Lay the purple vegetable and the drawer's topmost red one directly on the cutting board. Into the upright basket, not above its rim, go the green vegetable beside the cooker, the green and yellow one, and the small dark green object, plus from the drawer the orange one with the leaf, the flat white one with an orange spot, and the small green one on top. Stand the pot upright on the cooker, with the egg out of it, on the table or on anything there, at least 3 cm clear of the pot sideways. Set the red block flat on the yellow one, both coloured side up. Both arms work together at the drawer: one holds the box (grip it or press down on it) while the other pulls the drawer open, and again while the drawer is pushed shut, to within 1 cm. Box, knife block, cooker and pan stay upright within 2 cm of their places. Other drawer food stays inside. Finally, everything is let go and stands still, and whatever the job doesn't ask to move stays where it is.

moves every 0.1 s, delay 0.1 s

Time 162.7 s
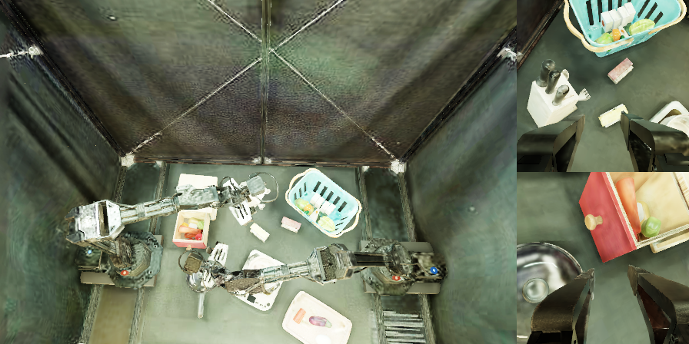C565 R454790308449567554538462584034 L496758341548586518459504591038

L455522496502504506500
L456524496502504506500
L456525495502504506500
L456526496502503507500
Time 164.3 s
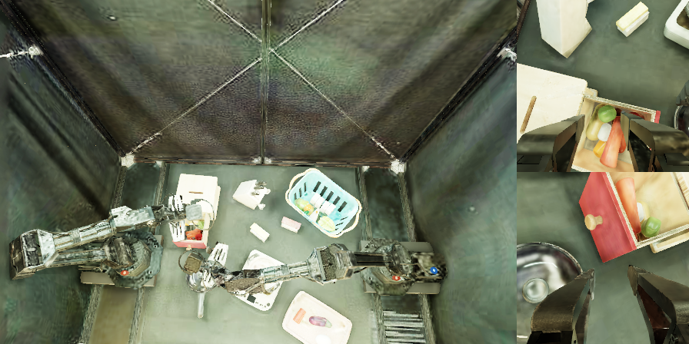C565 R454790308449567554538462584034 L447778335544587522481485597038

L493532499498501506500
L494530499497501506500
L493529500497500507500
L493528500497499507500
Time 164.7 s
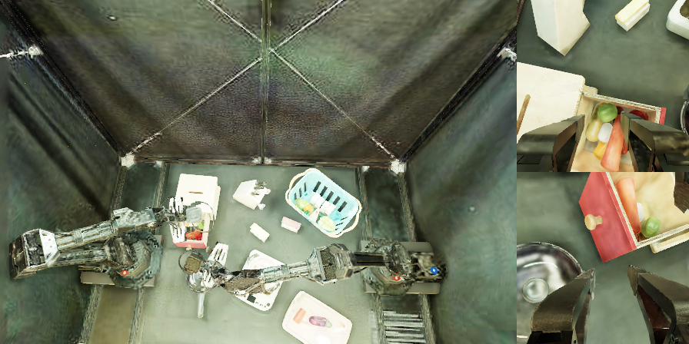C565 R454790308449567554538462584034 L448782336544587522484484597038

L492528499497499507500
L492528498497499506500
L492526498497499506500
L492523498497499506500
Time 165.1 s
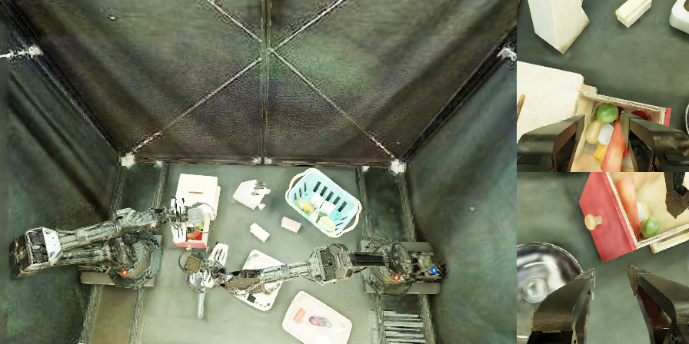C565 R454790308449567554538462584034 L448785336544587522484483597038

L492520498496499506500
L491520498496499507500
L491519498496499506500
L492518498497499506500
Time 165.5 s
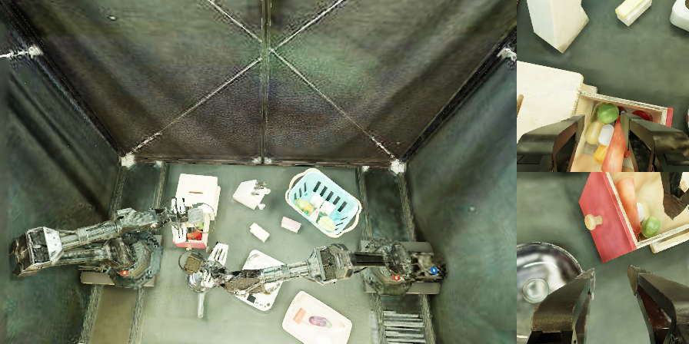C565 R454790308449567554538462584034 L447787336543588522485483597038

L494514498498499505500
L497508499498499503500
L498504498
L499502499
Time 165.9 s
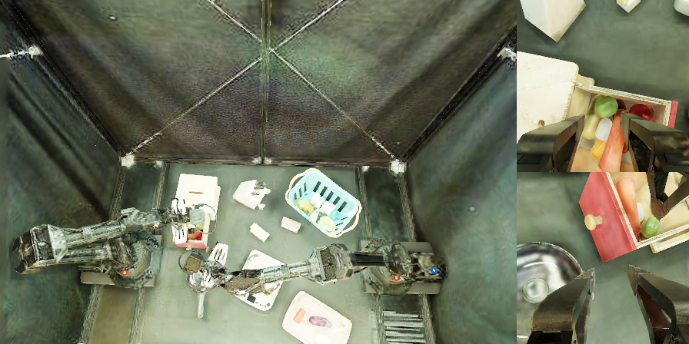C565 R454790308449567554538462584034 L446790336539590520484485598038

hold
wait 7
L501506500498497499500
L503512500496495499500
L502511500496495500500
